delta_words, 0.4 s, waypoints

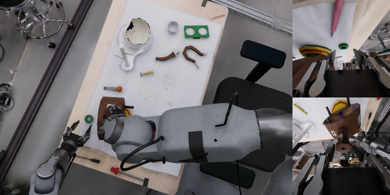R -140 748 33, -42 89 19, -42 0 -91, 59. L -277 1000 13, 24 70 67, -94 0 34, 56. Camera 1037, 1 99 13, 100 -1 0

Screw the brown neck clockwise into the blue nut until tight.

R right 3 away 1 ccw 25 open 1 L right 0 tipaway 0 open 1
